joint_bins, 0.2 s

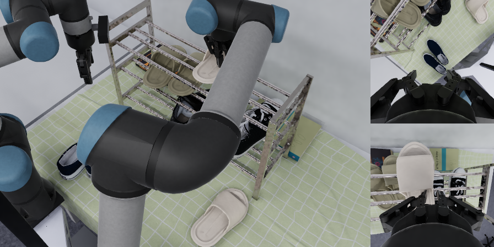R joints -163 -67 64 -88 -98 18, 607 -7 372, 7 -12 -99, -3 -99 12, 30. L joints -205 -116 110 -83 -90 18, 329 291 364, -2 0 -100, -69 -73 1, 85. Camera -90 -412 1065, 49 40 -78, 63 -78 0

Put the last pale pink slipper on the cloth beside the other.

128 130 126 128 128 128 80 128 128 128 128 128 128 255
